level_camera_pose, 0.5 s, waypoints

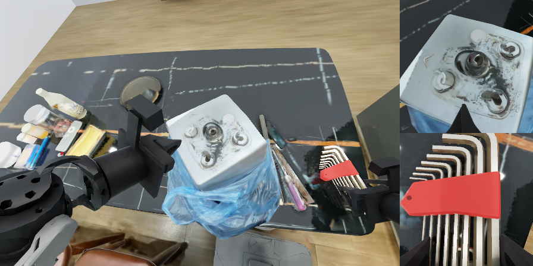R 328 510 55, -10 84 54, 98 -1 19, 62. L -97 280 115, 47 67 57, 77 1 -64, 0. Camera 556, -16 89 44, 98 18 0
R582628264490584554598499519062 L476570279547567557577501436000

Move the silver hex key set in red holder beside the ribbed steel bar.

R584626290489583555598500519021 L476570279547568557576501436000
